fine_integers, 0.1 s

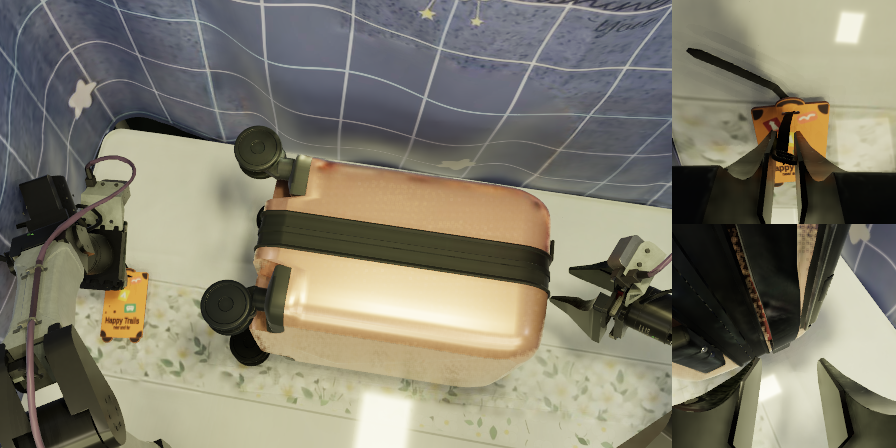R 349 -257 163, 40 85 -35, 90 -43 -1, 45. L 284 388 36, 31 -3 -95, 8 -100 5, 14. Camera 55 7 1062, 34 6 -94, 17 -98 0
34929,-25671,16320,-18365,-11521,-12728,4541,28438,38836,3620,30598,1341,4924,1386

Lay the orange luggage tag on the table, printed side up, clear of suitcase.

34905,-25718,16219,-18417,-11575,-12660,4566,30007,39626,4783,30876,1084,5910,0
